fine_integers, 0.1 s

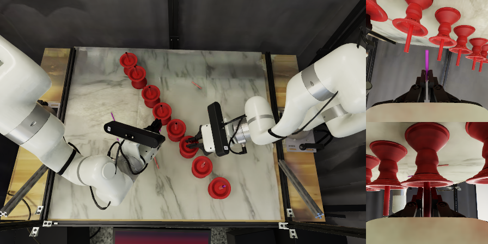R -112 -80 97, -13 87 -47, -99 -14 0, 11. L -63 38 169, 85 -38 -37, 33 92 -20, 3. Camera -341 -27 947, 35 -3 -94, 1 -100 3
-11209,-7991,9687,-16903,14635,10162,1076,-6251,3767,16902,2083,19619,-4197,337

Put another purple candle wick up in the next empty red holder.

-11181,-8010,9659,-16898,14633,10155,820,-9379,-798,17615,3533,17485,-4656,0
